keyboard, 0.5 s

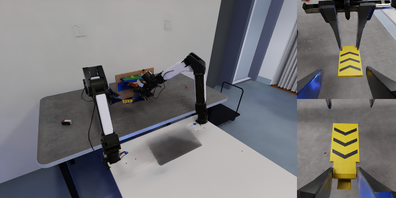R -102 556 958, -76 59 -26, -34 -2 94, 27. L -189 523 932, 85 40 33, 34 6 -94, 50. Camera 666, 0 49 87, 100 0 0

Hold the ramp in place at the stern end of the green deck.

R> x27 L> d1 f1 s1 x1
